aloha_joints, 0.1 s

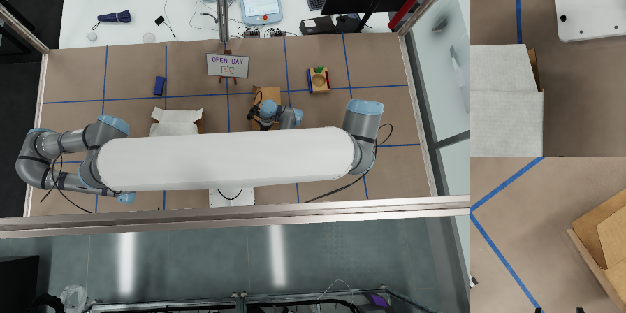R joints 23 -70 127 -107 108 18, 279 -205 173, -5 -3 -100, 80 -60 -2, 36. L joints 11 -70 -136 -117 -70 0, 124 307 129, 18 -16 -97, -98 8 -20, 0. Camera -189 -24 1645, 22 0 -98, -6 -100 -1
[0.188, -1.225, -2.382, -2.040, -1.214, -0.005, 0.00, 0.410, -1.218, 2.216, -1.876, 1.886, 0.316, 0.41]

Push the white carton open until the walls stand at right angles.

[0.188, -1.225, -2.382, -2.040, -1.214, -0.005, 0.00, 0.381, -1.099, 2.084, -1.633, 1.817, 0.307, 0.41]
